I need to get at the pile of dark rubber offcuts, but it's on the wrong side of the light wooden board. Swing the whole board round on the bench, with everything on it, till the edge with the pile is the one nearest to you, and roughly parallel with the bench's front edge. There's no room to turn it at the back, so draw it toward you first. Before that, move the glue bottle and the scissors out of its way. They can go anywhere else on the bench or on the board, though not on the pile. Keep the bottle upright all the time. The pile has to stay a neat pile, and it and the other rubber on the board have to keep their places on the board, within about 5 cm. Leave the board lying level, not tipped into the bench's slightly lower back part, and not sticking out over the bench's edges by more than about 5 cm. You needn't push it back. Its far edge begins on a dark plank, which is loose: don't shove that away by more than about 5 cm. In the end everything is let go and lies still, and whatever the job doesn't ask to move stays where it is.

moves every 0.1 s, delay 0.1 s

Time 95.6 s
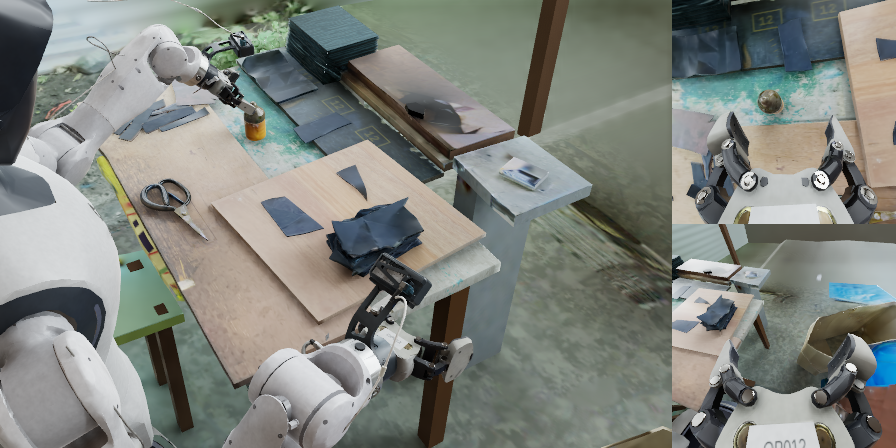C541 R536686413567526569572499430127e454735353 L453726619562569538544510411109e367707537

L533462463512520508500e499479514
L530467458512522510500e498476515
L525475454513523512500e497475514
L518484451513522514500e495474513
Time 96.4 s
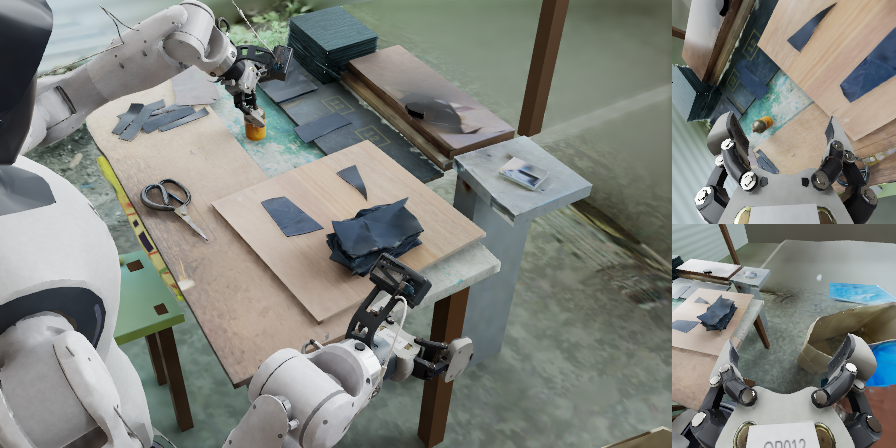C541 R536686413567526569572499430127e454735353 L469712583555581523478541411109e364689547

L472526463507518521500e487474507
L464530468505517521500e485476506
L457532472504515522500e484477504
L452532476503513521500e484479503
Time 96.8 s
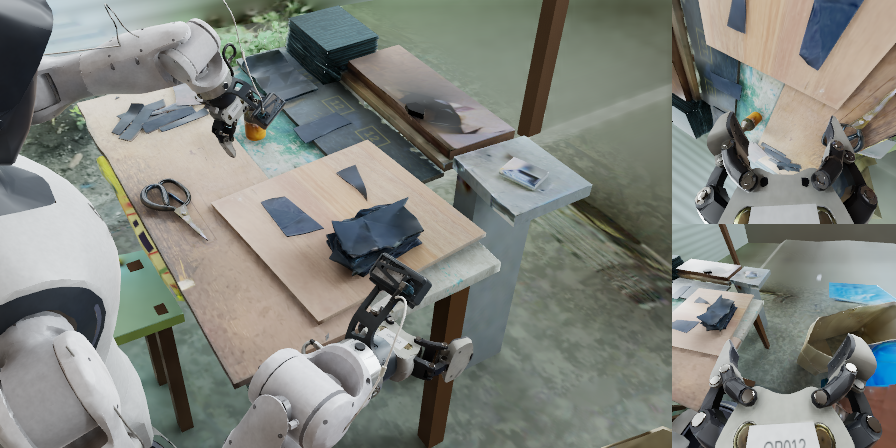C541 R536686413567526569572499430127e454735353 L457723568534592519445535424109e358679550

L449531479501511520500e483482501
L448529481499509519500e484484500
L451525483498508517500e485486500
L455520485498506515500e486488499
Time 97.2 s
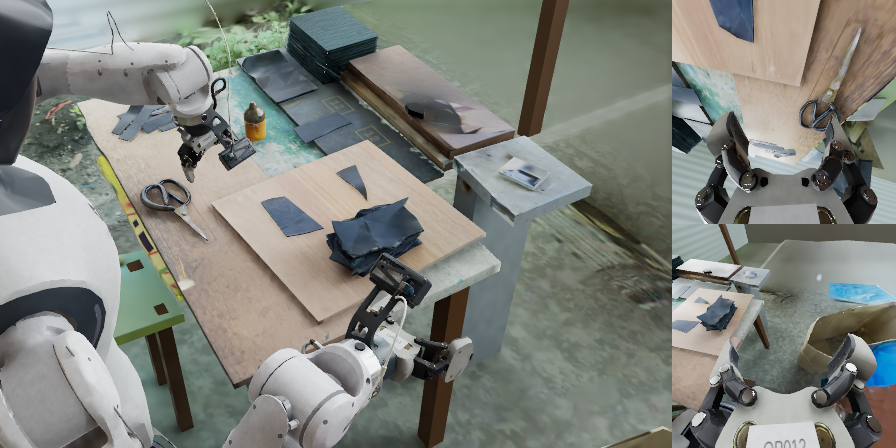C541 R536686413567526569572499430127e454735353 L437735559510598515427517434109e352672550

L460516487498505512500e488491499
L468513489498504509500e490493499
L476509492498503507500e493495499
L486505495499502504500e496497499
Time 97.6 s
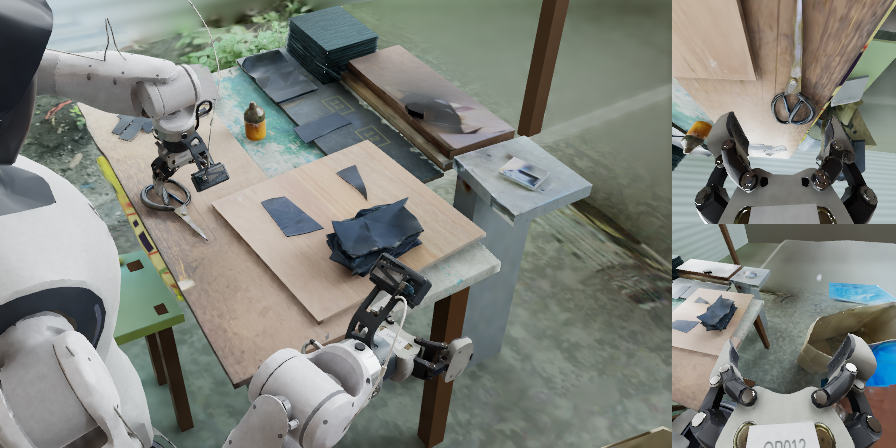C541 R536686413567526569572499430127e454735353 L422742554495599512421503439109e347669550

L494502498e498498500
hold
hold
hold
